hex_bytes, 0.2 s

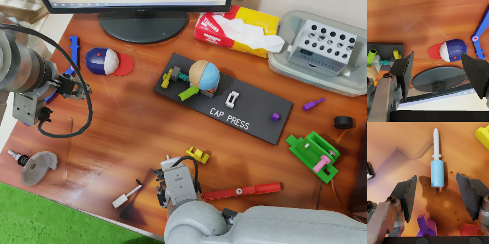R -23 825 124, -14 89 42, 95 1 30, 45. L -213 634 279, 14 95 28, -91 1 42, 55. Camera 842, 0 95 31, 100 0 0

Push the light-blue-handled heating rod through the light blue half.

800800800800800800FFF800800800800800800661
